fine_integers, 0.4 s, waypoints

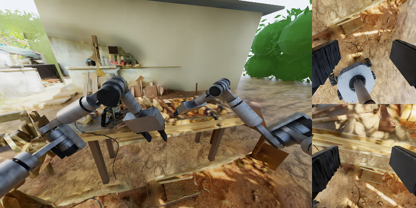R 830 -179 193, 63 28 -72, 40 -91 0, 72. L 601 -15 192, 18 -42 -89, -31 -88 36, 72. Base. Head 0 23. Camera 246 -4 522, 91 -2 -41, -2 -100 0
82954,-17883,19321,-27165,-5727,-10950,7190,60066,-1498,19162,26862,-3748,3369,7195,0,0,0,1,4078

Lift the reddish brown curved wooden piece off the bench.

82956,-17874,19303,-27165,-5727,-10950,7187,59735,-252,20689,27454,-3454,3571,7196,-3,-2,-1,0,4085
